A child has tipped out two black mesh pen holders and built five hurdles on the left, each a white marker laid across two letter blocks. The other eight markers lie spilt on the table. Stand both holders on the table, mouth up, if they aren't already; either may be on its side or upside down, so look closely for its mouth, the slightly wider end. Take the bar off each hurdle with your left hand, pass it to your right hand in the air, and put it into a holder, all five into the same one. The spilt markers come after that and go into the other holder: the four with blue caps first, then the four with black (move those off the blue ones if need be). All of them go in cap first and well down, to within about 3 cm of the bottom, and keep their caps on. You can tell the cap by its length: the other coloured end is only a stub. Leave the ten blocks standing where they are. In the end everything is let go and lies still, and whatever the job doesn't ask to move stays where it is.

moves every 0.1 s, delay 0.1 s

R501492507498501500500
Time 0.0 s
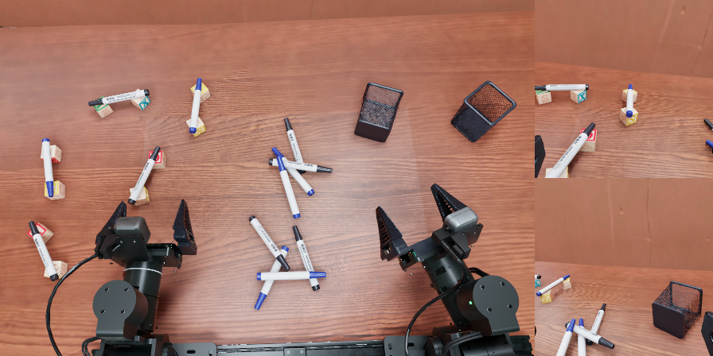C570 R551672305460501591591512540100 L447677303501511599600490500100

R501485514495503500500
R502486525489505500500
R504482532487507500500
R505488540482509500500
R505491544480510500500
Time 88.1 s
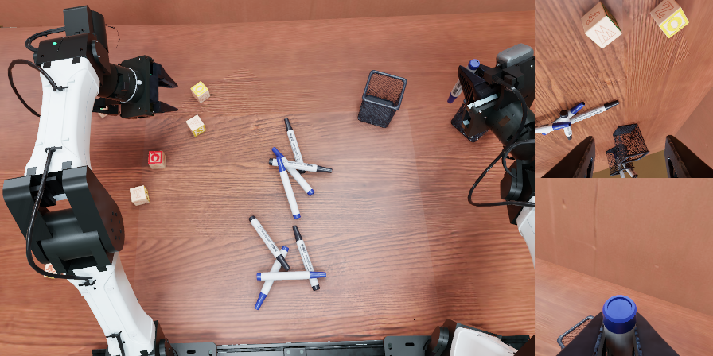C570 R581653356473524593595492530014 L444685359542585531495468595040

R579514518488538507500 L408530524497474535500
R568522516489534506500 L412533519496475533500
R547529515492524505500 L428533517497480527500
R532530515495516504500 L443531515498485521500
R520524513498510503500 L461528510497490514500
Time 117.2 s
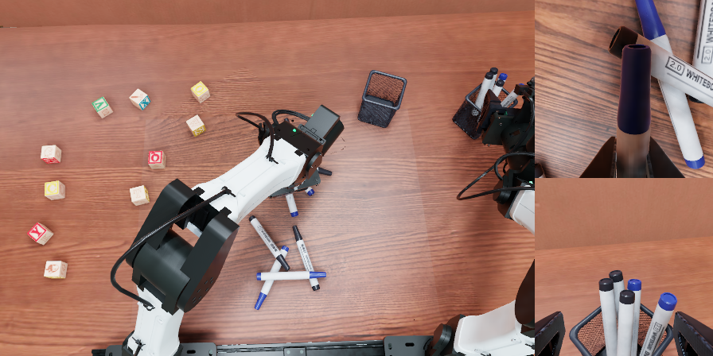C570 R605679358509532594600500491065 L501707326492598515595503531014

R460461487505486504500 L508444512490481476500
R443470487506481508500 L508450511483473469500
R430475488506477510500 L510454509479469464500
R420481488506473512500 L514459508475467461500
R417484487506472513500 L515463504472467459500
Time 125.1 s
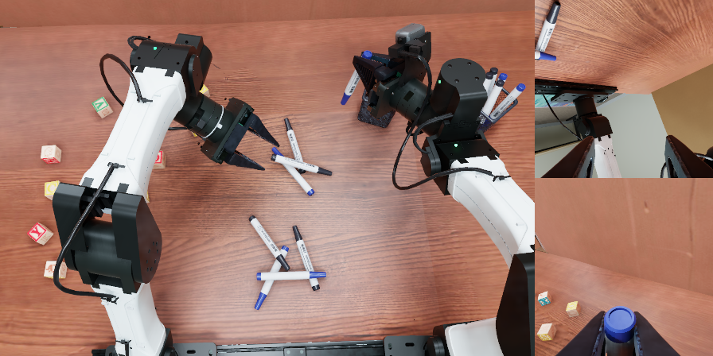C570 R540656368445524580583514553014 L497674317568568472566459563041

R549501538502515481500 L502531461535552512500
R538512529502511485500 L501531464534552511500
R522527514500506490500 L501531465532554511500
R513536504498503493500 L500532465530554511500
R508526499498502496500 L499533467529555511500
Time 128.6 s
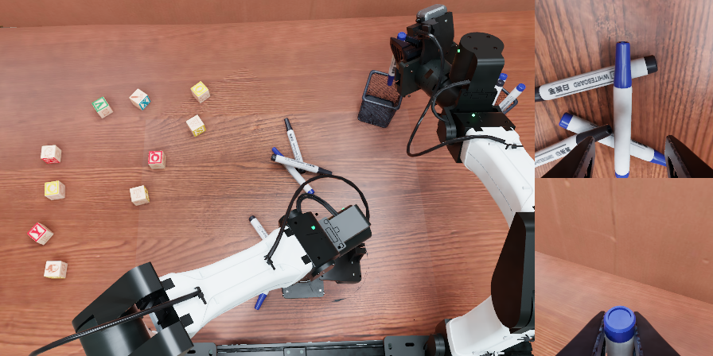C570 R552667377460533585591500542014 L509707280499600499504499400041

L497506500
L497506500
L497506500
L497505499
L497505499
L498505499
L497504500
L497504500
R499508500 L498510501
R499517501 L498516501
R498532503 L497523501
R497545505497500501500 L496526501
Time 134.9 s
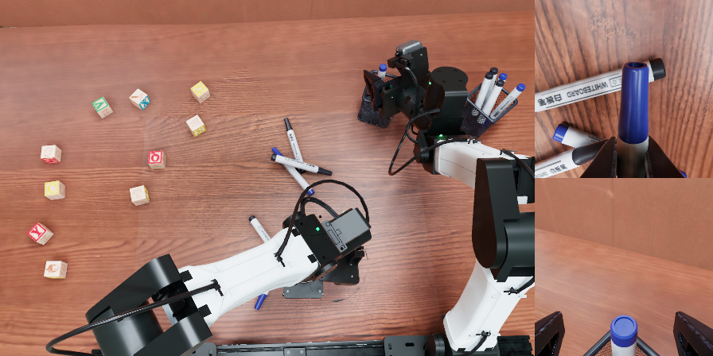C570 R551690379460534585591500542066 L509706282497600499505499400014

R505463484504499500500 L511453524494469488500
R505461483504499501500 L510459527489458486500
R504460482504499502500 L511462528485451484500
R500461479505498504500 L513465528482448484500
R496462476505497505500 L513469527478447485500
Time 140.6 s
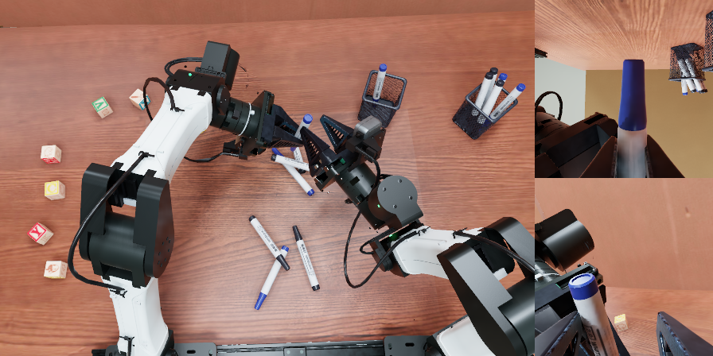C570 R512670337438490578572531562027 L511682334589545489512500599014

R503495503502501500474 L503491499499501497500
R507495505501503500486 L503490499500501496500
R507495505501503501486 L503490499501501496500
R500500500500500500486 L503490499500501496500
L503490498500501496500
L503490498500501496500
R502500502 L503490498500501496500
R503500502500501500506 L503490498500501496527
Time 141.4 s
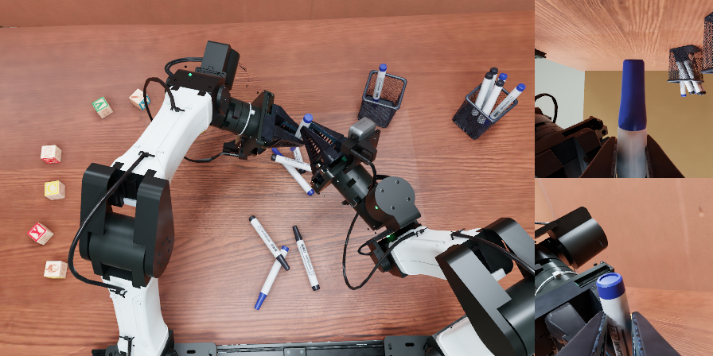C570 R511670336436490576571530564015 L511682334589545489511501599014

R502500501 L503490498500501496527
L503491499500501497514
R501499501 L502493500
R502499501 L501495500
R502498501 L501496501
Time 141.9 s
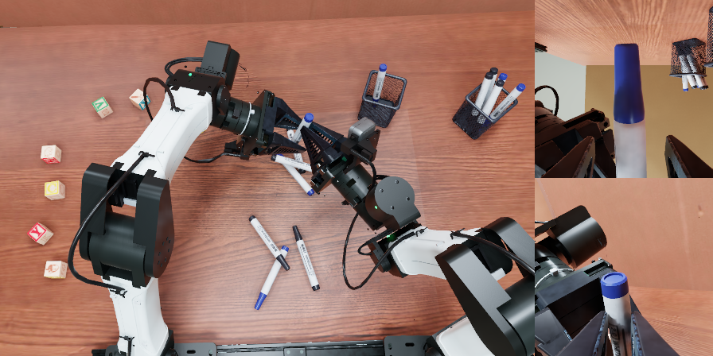C570 R511670336436490576571531563014 L512681334590542488512501599041

R502498501 L501496501
R501498501 L501496501
R508494496502500501500 L493488505503500499500
R514491493504500502500 L486479509505500499500
R521492492503501500500 L477479506509503502500
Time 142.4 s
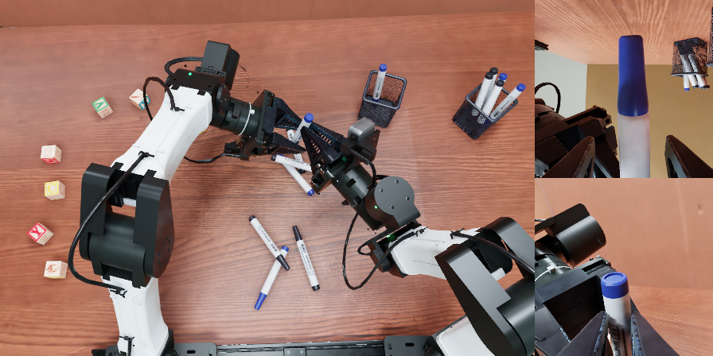C570 R513670336437490577572531562014 L510677333590542487513503599041

R527492492502501498500 L469484503511505505500
R528473503502501495500 L469500484517513514500
R527456513503502493500 L473514468523521523500
R529440524505502490500 L477527456529528532500
R531431531507503487500 L479530446533533537500
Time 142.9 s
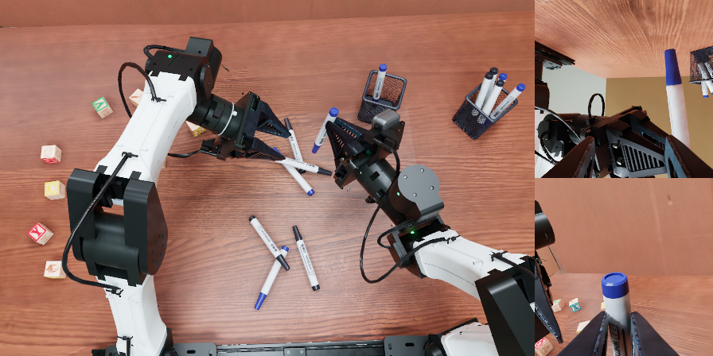C570 R526665343443506582579530553014 L502679321575562477533494594041

R537444538504503483500 L479534442533535540500
R539455544502503481500 L475538446532535542500
R543462547501503479500 L473544454529532542500
R543469550501503478500 L471546460527529541500
R541481548501503479500 L473544474523521533500
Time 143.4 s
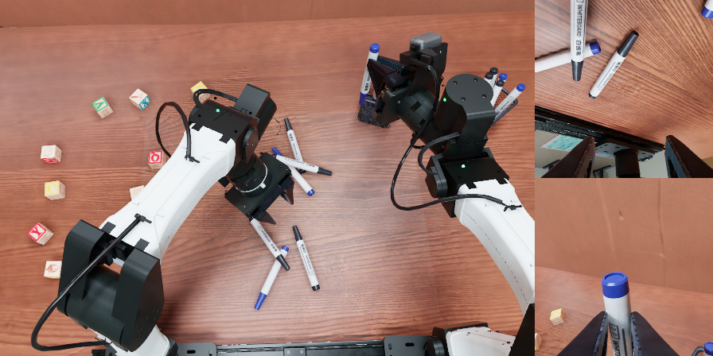C570 R542654362453525585588517544014 L500693298532592478573491568041

R538489545501502480500 L475540486518514526500
R527510531500500484500 L478536497512507518500
R518526519500499488500 L482533500507503513500
R509528509500499492500 L485521502504501509500
R505522505502499495500 L488513501502501508500
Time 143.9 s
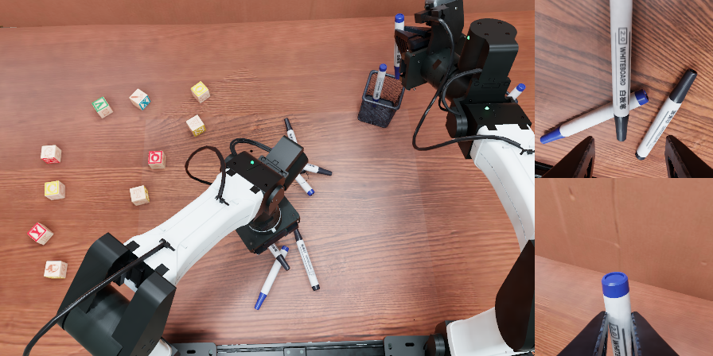C570 R552660375461536585591503541014 L497706293513598487582497557041

R504514501502499497500 L490509501502501507500
R504511499 L490507502502501506500
R505508498 L490507502502500506500
R505505498 L491507502502500506500
R504505498 L491507501502500506500
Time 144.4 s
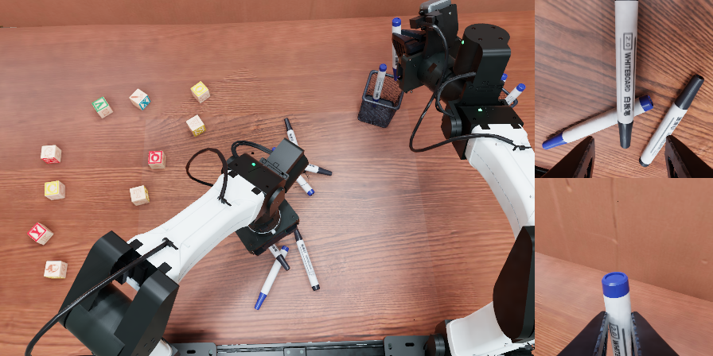C570 R552662376461536585591502541014 L496707293512598487582497557041

R504505498 L491507501502500506500
R504505498 L491507501502500506500
R504505498 L491507502502500505500
R504504498 L491507501501500505500
R504504498 L490507501501500505500
R504503499 L490507501501500505500
R503502499 L490507501501500506500
R503502499 L490506501501500505500
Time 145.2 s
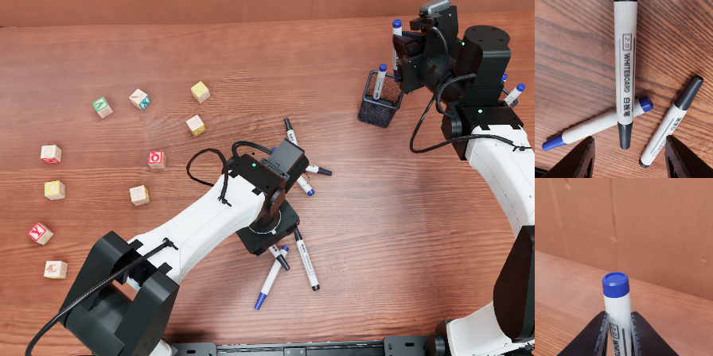C570 R553663376461536585591501541014 L496707293512598487582497557041

R502502499 L491507501501500505500
R502502499 L491507501501500505500
R502502499 L490506501501500505500
R501502499 L490507501501500506500
R501502499 L490506501501500505500
R501502499 L491506501501500505500
R501502499 L491506501501500505500
R501502499 L491506501501500505500
L491506501501500505500
L490506501501500505500
L491506501501500505500
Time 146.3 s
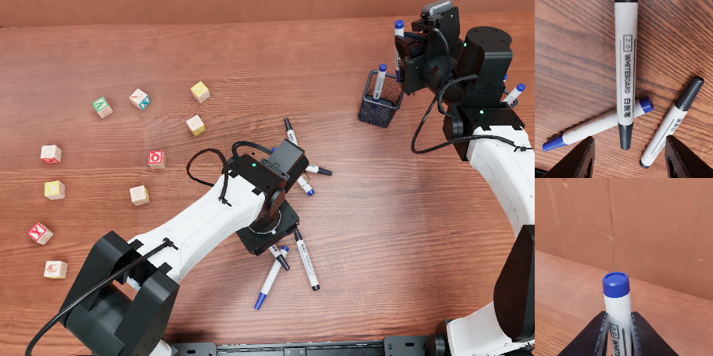C570 R553664376461536585591500541013 L496707293511599487582498557041

L493505501501500504500
L495503501501500503500
L495503501
L496503501
L496503501
R501504497503501503500 L497509501
R501509495507501507500 L499514501
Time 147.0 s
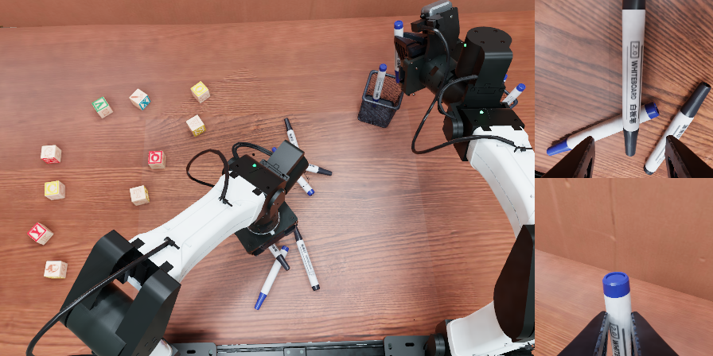C570 R553663376461533586591499542013 L495708294510599488582499557041

R502520492507501510500 L500521501
R501527492506501512500 L501524500
R500537495502501510500 L500524498500500503500
R498546497497500508500 L499523496500500503500
R497547499496500505500 L498520497
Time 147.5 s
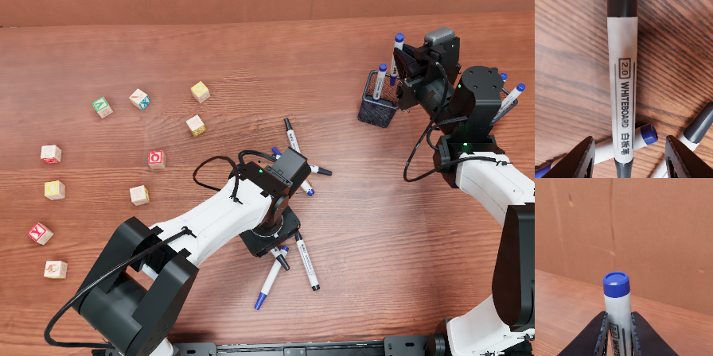C570 R554675374459518589591503541013 L497718294509599488583499556041

R496544500497500504500 L497517497
R495542501497501503500 L497511498
R493542502496501503500 L497506499
R493535503497501502500 L497503500
R493529504497501502500 L497503500
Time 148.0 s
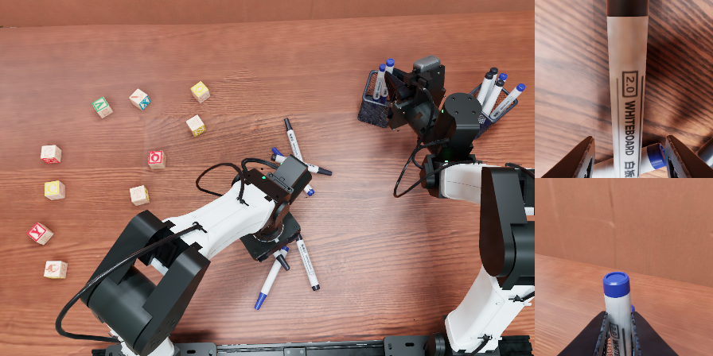C570 R553691374458518589591505541013 L497720293509599487583500556041

R493517503 L498503500
R494508502 L498502501
R496500502 L497502501
R496498502 L498502501
R496499502 L498502501
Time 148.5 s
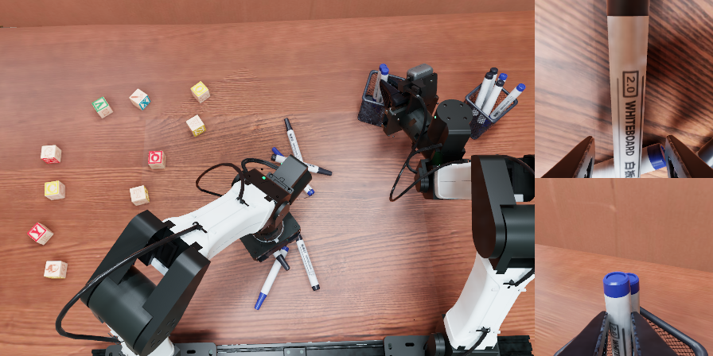C570 R553695374458519589591505542013 L497720293508599487583500556041

R496499502 L498502501
R496499502 L497502501
R496499502 L498502501
R496499502 L498502500
R497499502 L498502500
R499499502 L498502500
R500499502 L498502500
R500499502 L498502500
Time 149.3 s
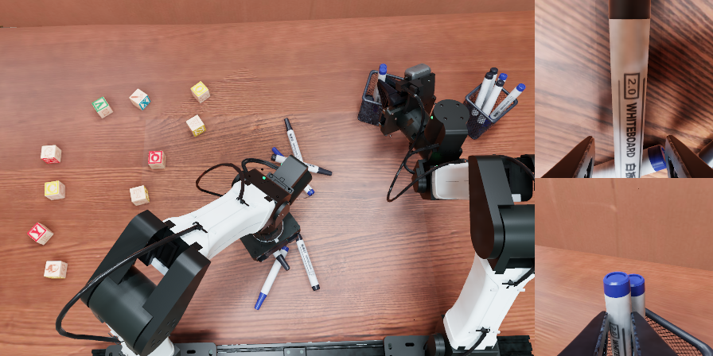C570 R552695374459519589591507540013 L496721293508599488583500556041

R500499502 L499502500
R500498501
R500498501
R500498502
R500498501
R500498501
R500498501
R500498501
R500498501
R500498501
R500498501
R500498501
R500498501501500500523 L500500500500500500495
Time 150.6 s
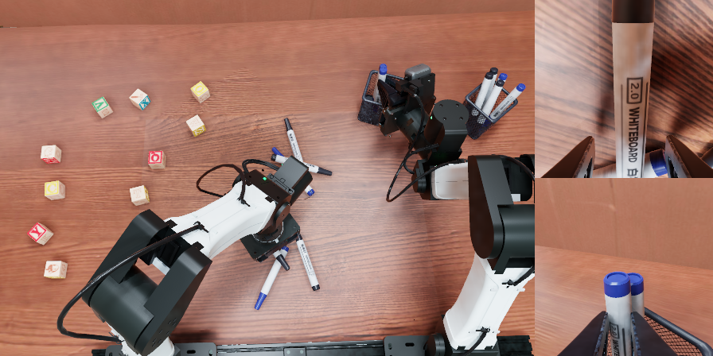C570 R552695374459520589591507540013 L496721293507599488583501556041

R500498501501500500523 L500500500500500500495
R500499501501500500512 L500500500500500500494
L500500500500500500494
L500500500500500500494
L500500500500500500494
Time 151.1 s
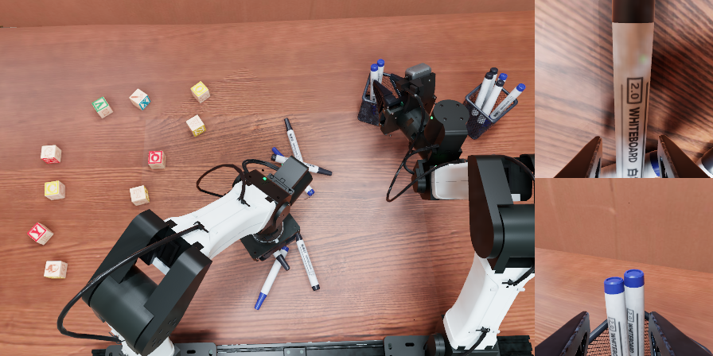C570 R552694374459518589591506540035 L496721293507599488583501556030

L500500500500500500494
L500500500500500500494
L500500500500500500494
L500500500500500500494
L500500500500500500494
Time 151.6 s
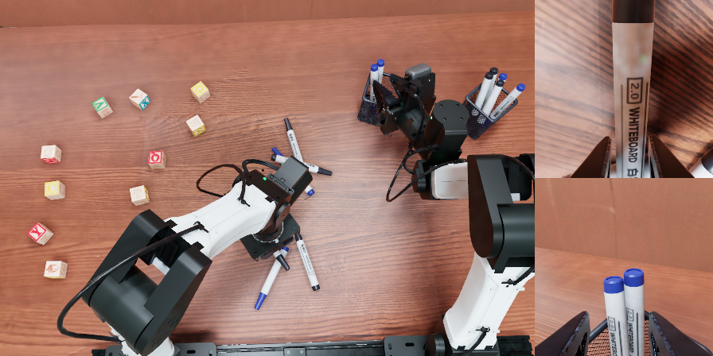C570 R552694374459518589591507540035 L496721293507599488583501556019

L500500500500500500494
L500500500500500500494
L500500500500500500494
L500500500500500500495
L500500500500500500495
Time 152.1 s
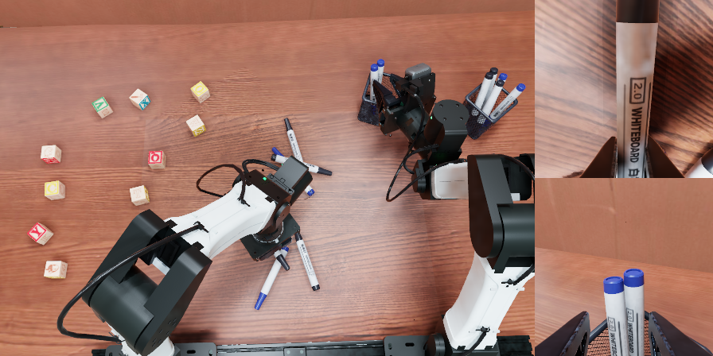C570 R552694374459518589591507540035 L496721293507599488583501556014

R503488496 L504487506503500498507
R505477491502500500500 L509474512505500496500
R508462485 L510464512506500495500
R509448478504500500500 L510455513506500495500
R513435475503500499500 L508448512507501495500
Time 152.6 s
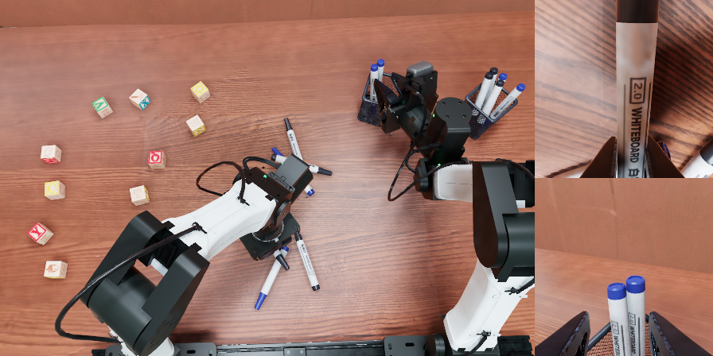C570 R552688372459519589591507540035 L496717293506599487583502556014

R516428474502500497500 L505445512508501495500
R521433463499499494500 L487460509509507498500
R525438455496499491500 L471476507509512500500
R529443448494498488500 L458498507510518503500
R531445445494497486500 L449515507511521505500
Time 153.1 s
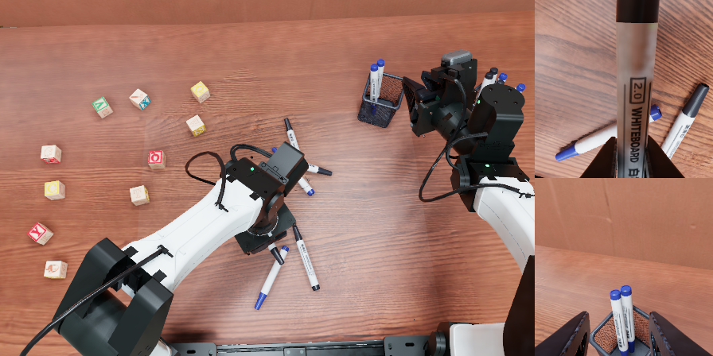C570 R564668354464540584593509535035 L487709294504600494588500548014

R532453443494496485500 L460523507509520505500
R531460444495496485500 L471524505505517504500
R523485454495495487500 L485520505503511502500
R516507464495494490500 L491519503502507502500
R507519478497494493500 L494517502501504501500
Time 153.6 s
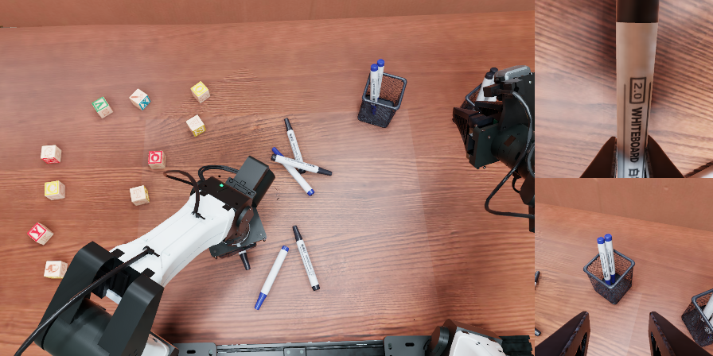C570 R576662336471557577594503534035 L479718295500600499594500535014

R502521487499495496500 L495515501
R498519491500495499500 L496508502
R498513492499496500500 L496502502
R497508493500497501500 L497499503
R497507494 L497499503
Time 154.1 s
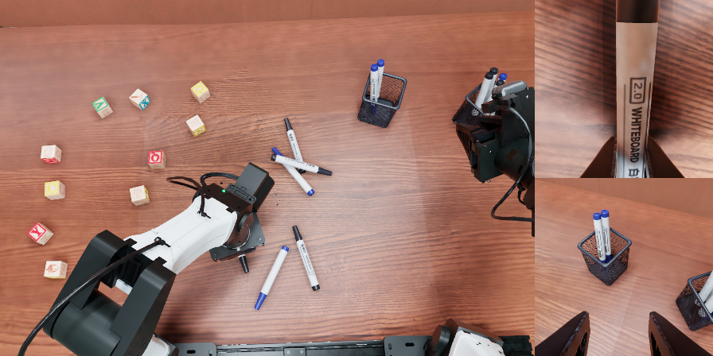C570 R578666334471559575593499536035 L479722294500600499594501533014

R497507494 L497499503
R497507493 L497499503
R497507493 L497498503
R497507493 L497498503
R497507493 L498498503
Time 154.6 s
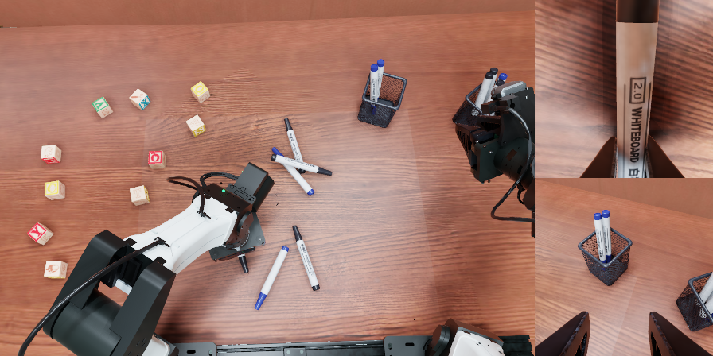C570 R578667334471559575593500537035 L479723294500600499594501533014

R497507494 L498498503
R497503495 L498498503
R498501496 L498498503
R498501496 L498498503
R498501496 L499498502
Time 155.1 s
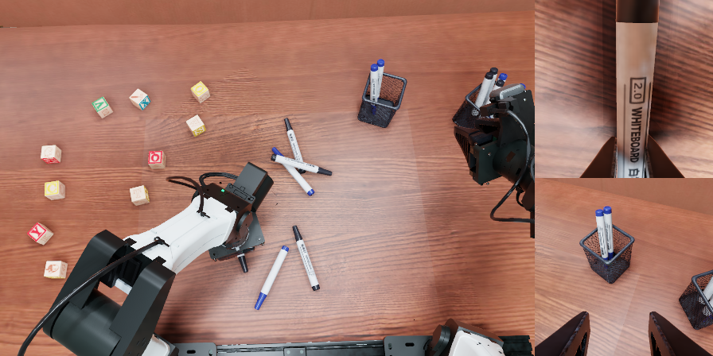C570 R577668334470559575593500537035 L478723294500600499594501533014

R498501496 L499498502
R498501496 L500498502
R499501496 L500498501
R499500497 L501498501
R499499498
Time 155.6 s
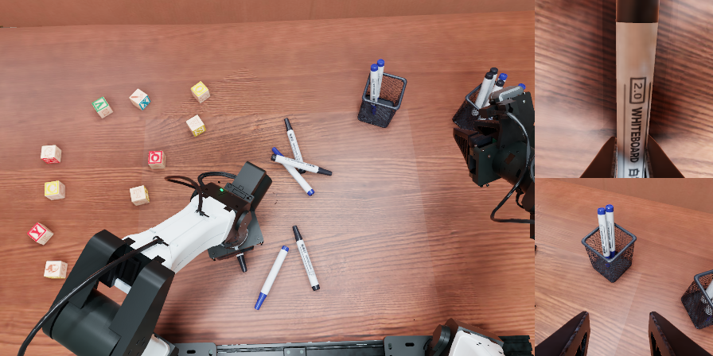C570 R577668333469559574593501538035 L478723295499600499594501533014

R499499498
R499499498
R499499498
R499499498
R499498498
R500498499
hold
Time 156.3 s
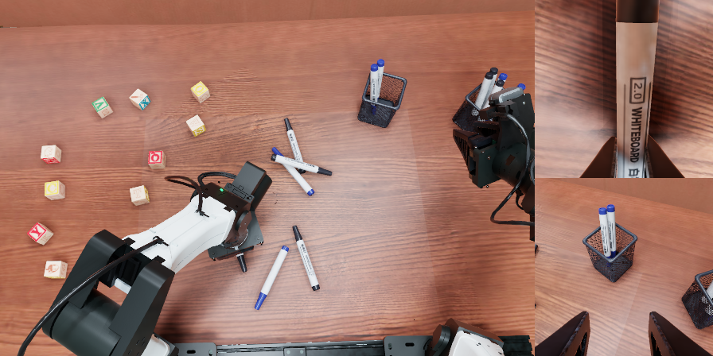C570 R577668333469559574592501538035 L478723295499600499594501533014

hold
R500499500500500500506 L500499501500500500522
R500499500500500500506 L501499501500500500522
L501499502500500500512
L501499502
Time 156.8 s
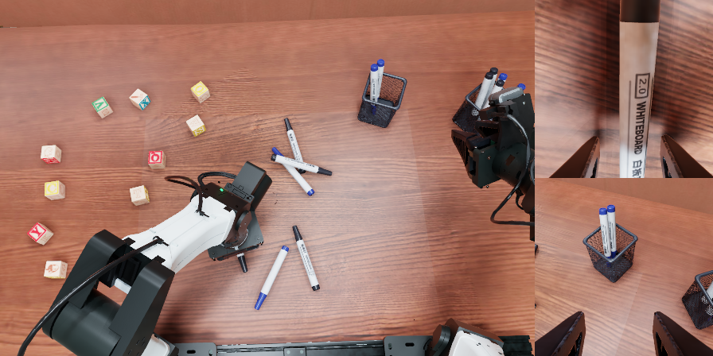C570 R577668333469559574592501538041 L478723295499600499594501533035

L501499503
L501499502
R487499492496504500500 L501499503
R475499485493507500500 L501499502
R461498481489513500500 L505483509504500498500
R457501481485518502500 L509468516507500496500
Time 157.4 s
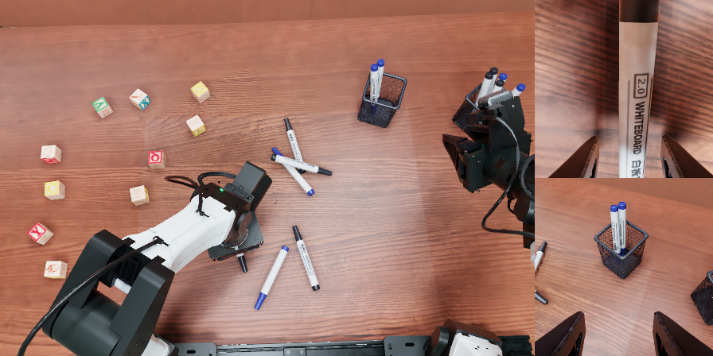C570 R568666328469563571592502538041 L478722294499600498594502533036

R456516480478524502500 L510456517507500496500
R459524482475529501500 L509451515507500496500
R459522484476531500500 L500453510507501498500
R459522485478533500500 L492453510508502499500
R457521484479534500500 L476451516512504500500
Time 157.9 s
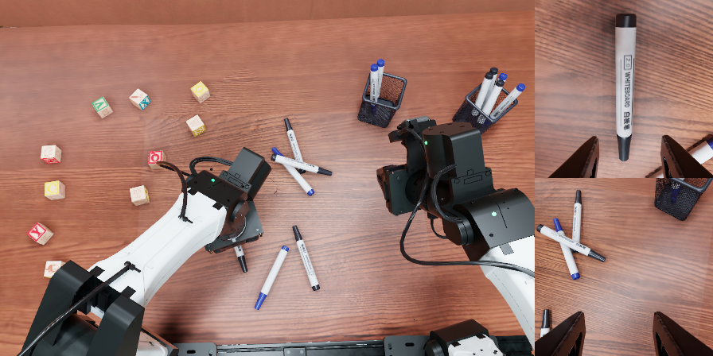C570 R541679312482588543598512517041 L476704297501600504595498532036

R452520484480534501500 L462449521517506501500
R448521484480534501500 L449449524520509504500
R444523482480533501500 L442450524522512506500
R443526481480531502500 L438452524522514508500
R441528479480530502500 L436454522520516509500
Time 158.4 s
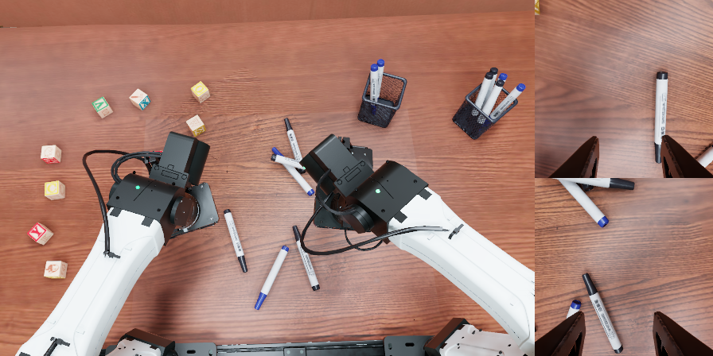C570 R519691301495599515598508483041 L452686303497596529596494528036

R444531478480527503500 L437455523520518510500
R447533478481524503500 L439455525521519509500
R464537479484519500500 L444464525518521508500
R477540481487514498500 L448472525516521506500
R487534488493510498500 L465493519511520503500
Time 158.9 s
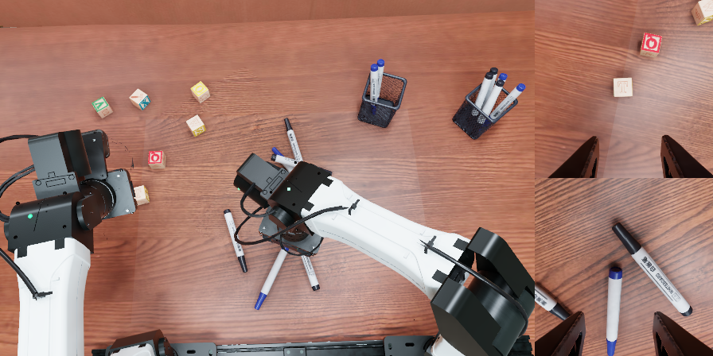C570 R504704292495600494592502461041 L425673310489586550598501520036

R494530492496506498500 L480512514507519501500
R500522493498504497500 L497521509503515499500
R502516494498502496500 L506529503500511497500
R502511495499501496500 L509521502499508496500
R501510496499500497500 L507513502499505496500
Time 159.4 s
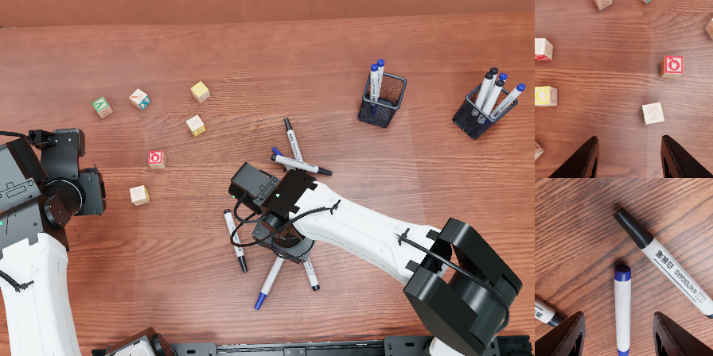C570 R502709291494600492590502457041 L418678313493583556600503507036

R502510497500500496500 L506507503500504496500
R502510497500500496500 L505506503500503497500
R502510497500500496500 L505506502500503497500
R501510497500500496500 L504506502500502497500
R501510497499500497500 L505506502500502497500
R501510496499500497500 L505506502500502497500
R501510497500500496500 L505506502500502496500
R502510497500500496500 L504506502500502496500
R502510497500501496500 L504506502500502497500
R502510497500500496500 L504506502500502497500
R502510497500500496500 L505506502500502497500
R502510497499500497500 L505506502500502497500
R501510497499500497500 L505505502500502497500
R502510497500500496500 L505505502500502497500
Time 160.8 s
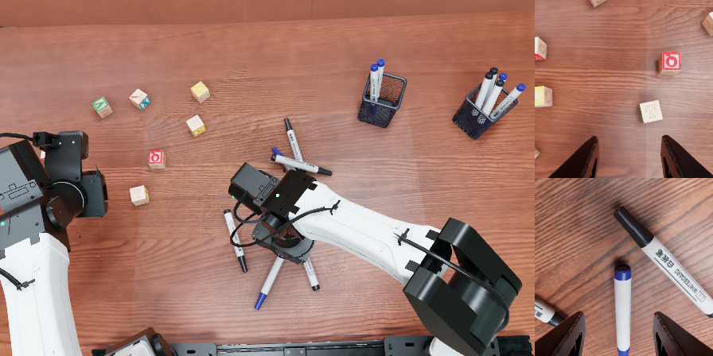C570 R502709291494599492590502457041 L419679313495583556600503506036

R502510497500500496500 L505505502500502497500
R502510497500500496500 L505505502500502497500
R502510497500500496500 L505505502500502497500
R502510497500500496500 L504505502500502497500
R502510497500500497500 L503504502500502497500
R501510497500500497500 L502503501
R502509497499500496500
R501509497500500496500
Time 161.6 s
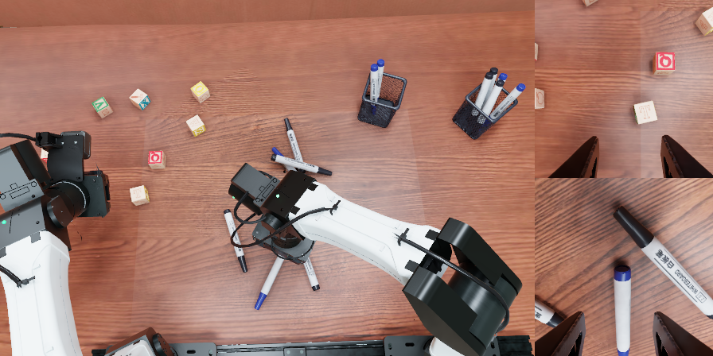C570 R502709291494599492590502457041 L420680314497583556600500504036

R501509497500500496500
R501509497500500496500
R501509497499500497500
R502509497500500497500
R502509497500500496500
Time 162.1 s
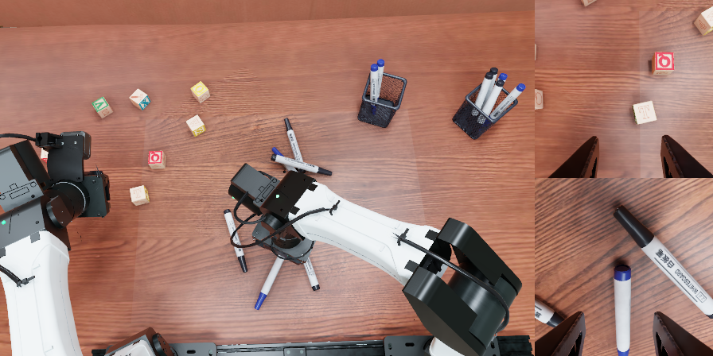C570 R502709291494599492590502457041 L420680314498583556600500504036

R502509498500500496500
R502508498500500496500
R501508498500500497500
R500518494500500495500
R498527490499499493500
R499535489499499493500
R501537491499500493500
R504533494500501494500
R504531495501501495500
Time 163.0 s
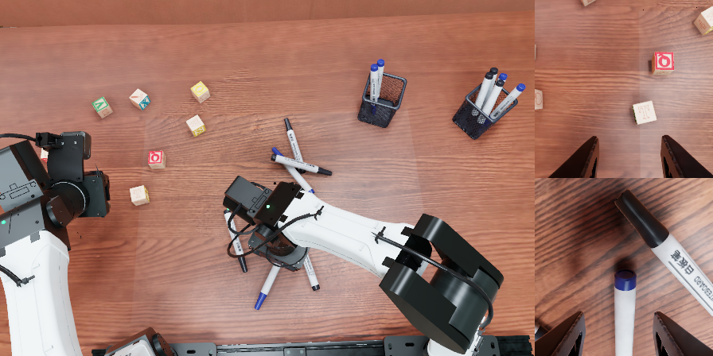C570 R500719289496599491591500458041 L420680314498583556600500504036

R505528495501501495500
R505526495500501495500
R505519496500501495500
R505514496501501495500
R505513496501501495500
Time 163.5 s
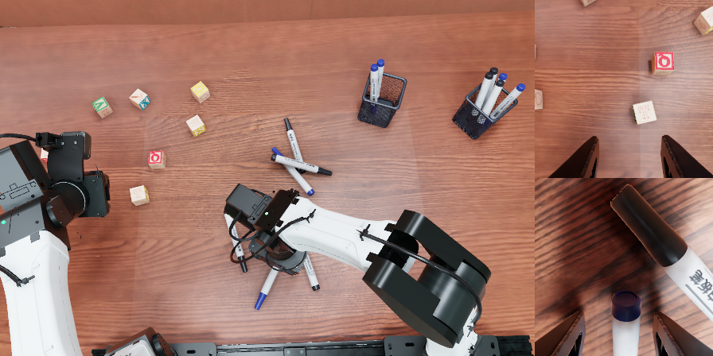C570 R500723288496599491591500457041 L420680314498583556600500504036

R506513496501500495500
R505513496501500495500
R505513496501500495500
R505509498501501496500
R505505501500502498500
R505506501
R504506500
R504506499
R504506499
R504506499
R504506499
R504506499
R504506499
R503506499500501498460 L500500500500500500505
R503506499500501498460 L500500500500500500505
